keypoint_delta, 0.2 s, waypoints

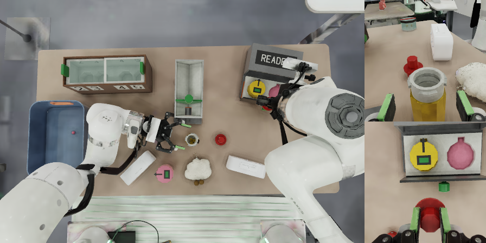R 269 660 110, 4 97 23, 97 1 -23, 23. L 7 782 3, 95 18 -26, -26 0 -97, 73. Camera 845, -1 100 8, 100 1 0

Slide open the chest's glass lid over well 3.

R410510429522500497478500507 L416424532503531521473573511
